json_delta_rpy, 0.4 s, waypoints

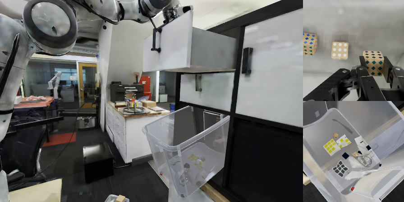R 732 75 653, 50 2 -87, -2 100 2, 28. Camera 235 -459 521, 48 86 -15, 87 -49 2

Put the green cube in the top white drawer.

{"arm": {"position": {"x": 23.1, "y": -8.2, "z": -32.4}, "rotation": {"roll": -1.2, "pitch": -1.9, "yaw": -1.5}, "grip": 0.00}}
